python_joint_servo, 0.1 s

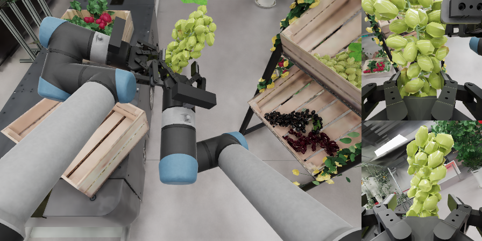R joints -161 -78 115 -229 -108 26, 561 -2 478, 98 0 19, 10 -87 -49, 85. L joints -191 -76 90 -131 -152 71, 599 44 413, 4 -91 -42, -98 4 -17, 57. Camera 148 -9 800, 57 0 -82, 0 -100 0
right.servo_j([-2.818, -1.360, 2.011, -3.998, -1.888, 0.459])
right.gripper.move(0.085)
left.servo_j([-3.339, -1.319, 1.566, -2.293, -2.650, 1.235])
left.gripper.move(0.057)

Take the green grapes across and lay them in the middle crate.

right.servo_j([-2.828, -1.344, 1.982, -3.980, -1.881, 0.463])
left.gripper.move(0.018)
